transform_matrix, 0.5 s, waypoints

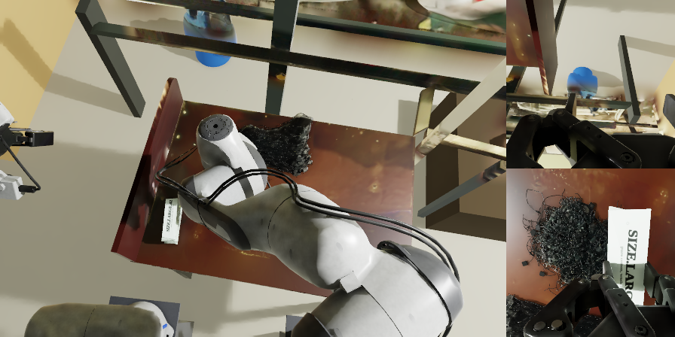R 368 53 161, -8 -1 -100, -6 100 -1, 36. L 374 455 425, 48 -1 -88, 0 100 -1, 88. Camera 62 -39 1163, 36 2 -93, 10 -99 2
right matrix: -0.995 -0.060 -0.080 0.368 -0.059 0.998 -0.013 0.053 0.081 -0.008 -0.997 0.161; gripper: 0.036
left matrix: -0.877 -0.001 0.481 0.374 -0.005 1.000 -0.007 0.455 -0.481 -0.009 -0.877 0.425; gripper: 0.088

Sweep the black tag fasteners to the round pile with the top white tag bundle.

right matrix: -0.996 0.022 -0.088 0.356 0.023 1.000 -0.012 0.025 0.088 -0.014 -0.996 0.151; gripper: 0.000
left matrix: -0.876 -0.001 0.482 0.375 -0.005 1.000 -0.007 0.455 -0.481 -0.008 -0.876 0.425
